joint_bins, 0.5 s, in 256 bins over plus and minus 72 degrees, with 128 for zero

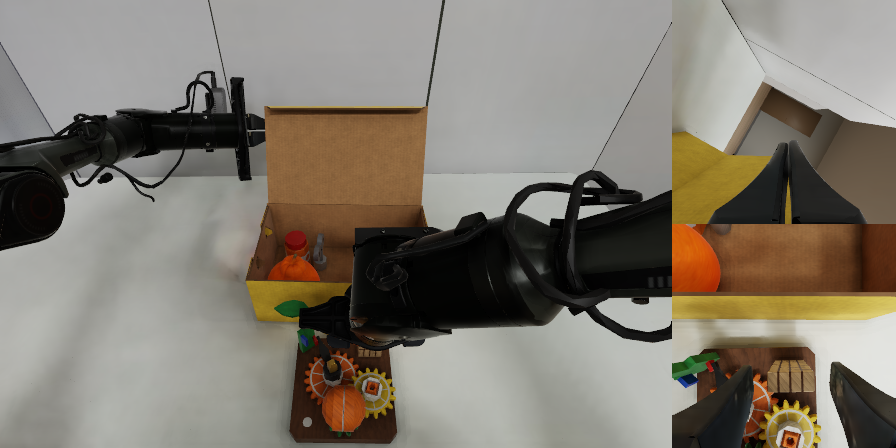R joints 59 102 -55 -37 41 86, 259 -56 87, 42 -2 -91, -3 -100 0, 55. L joints -1 146 -124 -85 64 -12, 584 78 184, 35 -92 -19, 50 0 87, 0. Camera 15 -16 491, 73 1 -68, -1 -100 -2

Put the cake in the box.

128 129 128 127 127 129 33 128 128 128 128 128 128 0
